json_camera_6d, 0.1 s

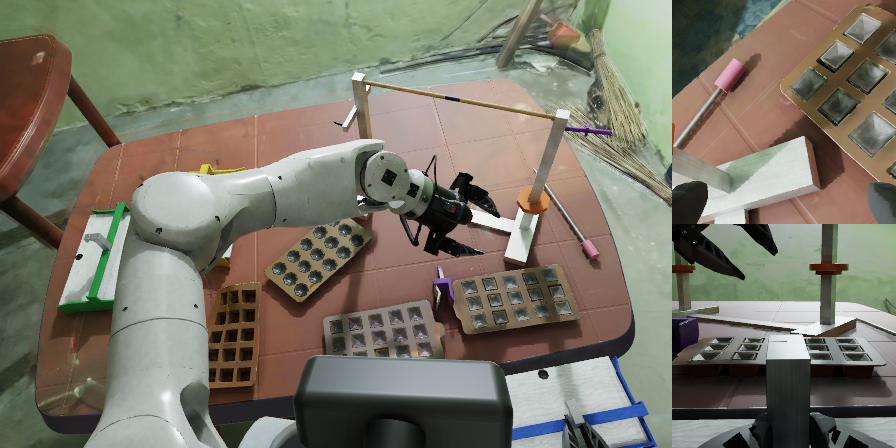R 360 308 716, -15 -79 59, 98 -21 -3, 14. L 264 14 839, 82 38 42, -43 90 1, 67. Camera 851, -14 -55 -82
{"right": {"position": [0.360, 0.308, 0.716], "rotation": [-0.148, -0.576, -0.804, 0.978, -0.205, -0.034], "gripper": 0.014}, "left": {"position": [0.264, 0.014, 0.839], "rotation": [0.378, 0.185, -0.907, -0.427, 0.904, 0.007], "gripper": 0.067}}

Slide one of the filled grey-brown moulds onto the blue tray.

{"right": {"position": [0.360, 0.308, 0.716], "rotation": [-0.148, -0.576, -0.804, 0.978, -0.205, -0.034], "gripper": 0.000}, "left": {"position": [0.285, 0.038, 0.833], "rotation": [0.295, 0.425, -0.856, -0.672, 0.729, 0.130], "gripper": 0.068}}
